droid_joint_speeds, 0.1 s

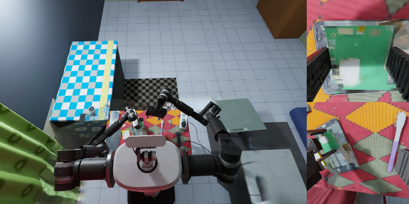R joints -36 86 35 -90 54 105 74, 429 -42 167, 1 20 -98, -14 -97 -20, 80. L joints -107 -99 145 -100 -16 106 15, 428 78 46, 1 -21 -98, -97 -23 4, 56. Camera -159 -18 1426, 50 -2 -86, -4 -100 0

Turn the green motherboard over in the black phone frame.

[0.08, 0.12, -0.08, 0.15, -0.04, 0.20, 0.08, 0.00, -0.06, -0.10, 0.17, 0.21, 0.12, 0.16, -0.11, 0.81]
